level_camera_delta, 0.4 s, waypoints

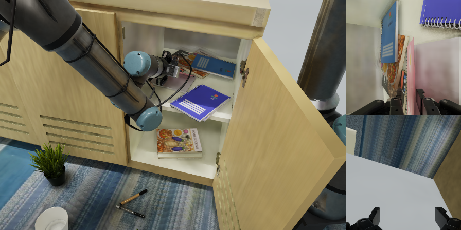R 764 136 783, -3 88 47, -100 1 -9, 88. L 18 495 912, 35 48 80, -19 87 -45, 26. Camera 1006, 4 63 78, 100 -6 0

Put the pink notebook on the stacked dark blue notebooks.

L500505500500500500499
